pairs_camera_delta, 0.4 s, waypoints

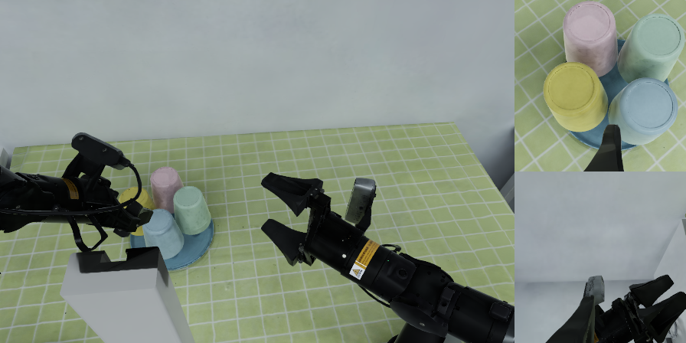R 22 50 533, -80 -43 41, 1 68 74, 99. L -209 56 609, 32 14 94, 86 38 -35, 69. Camera 727, 0 -65 -76

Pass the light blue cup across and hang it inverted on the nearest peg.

R: position x=+0 y=+0 z=+0 grip=+1 | L: position x=-1 y=+3 z=-4 rotation rx=-0.5 ry=-0.1 rz=+0.5 grip=+1
